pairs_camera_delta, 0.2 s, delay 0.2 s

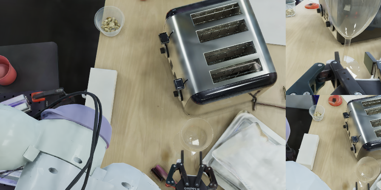R 134 168 1075, 7 -84 53, 100 7 -2, 46. Camera 1153, 0 -24 -97

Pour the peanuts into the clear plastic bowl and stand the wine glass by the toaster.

position x=-6 y=+16 z=-15 rotation rx=+0.6 ry=-0.7 rz=-1.9 grip=-1
